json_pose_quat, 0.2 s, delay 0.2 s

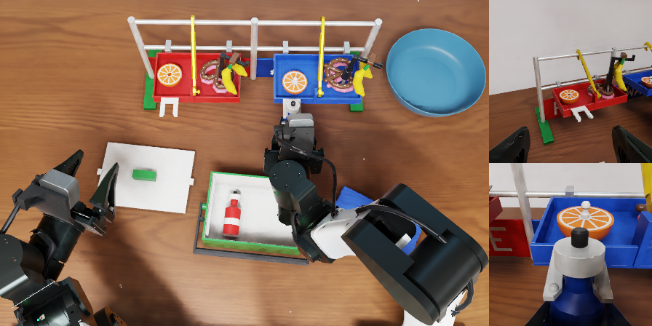R 390 -46 97, 97 1 -23, 0 -100 -1, 31. L 257 257 239, 93 -36 -4, -36 -93 0, 54. Camera 28 32 901, 33 1 -94, 1 -100 -1
{"right": {"position": [0.390, -0.046, 0.097], "rotation": [0.004, -0.784, 0.000, -0.620], "gripper": 0.031}, "left": {"position": [0.257, 0.257, 0.239], "rotation": [0.127, 0.708, -0.130, 0.682], "gripper": 0.054}}

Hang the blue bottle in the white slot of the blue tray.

{"right": {"position": [0.393, -0.045, 0.092], "rotation": [-0.001, -0.785, 0.001, -0.620], "gripper": 0.024}}
